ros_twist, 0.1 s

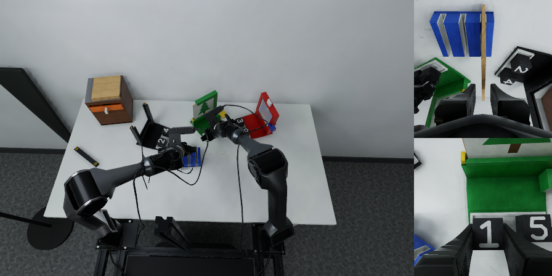R 439 -59 48, 39 29 -87, 59 -81 0, 34. L 313 68 144, 58 5 -82, -9 100 0, 20. Camera -98 -50 1001, 47 1 -88, 3 -100 1

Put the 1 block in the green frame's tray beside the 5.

right_twist: {linear: {x: -0.002, y: 0.004, z: -0.001}, angular: {x: 0.00, y: 0.00, z: 0.00}}
right_gripper: {position: 0.000}
left_twist: {linear: {x: 0.000, y: 0.000, z: 0.000}, angular: {x: 0.00, y: 0.00, z: 0.00}}
left_gripper: {position: 0.020}
